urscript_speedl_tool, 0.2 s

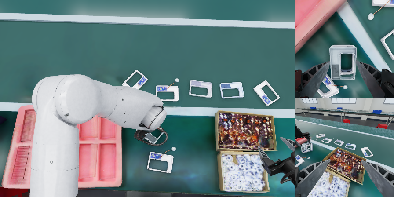R 408 888 144, -29 55 78, 94 -1 35, 82. L 8 1043 227, 1 100 0, 63 0 77, 67. Camera 1084, 0 95 32, 100 0 0

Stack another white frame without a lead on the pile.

speedl(in_tool([0.000, 0.000, 0.000, 0.00, 0.00, 0.00]), a=5) # right
rq_move(2) # right
speedl(in_tool([0.002, 0.000, 0.020, 0.00, 0.00, 0.00]), a=5) # left
rq_move(74) # left
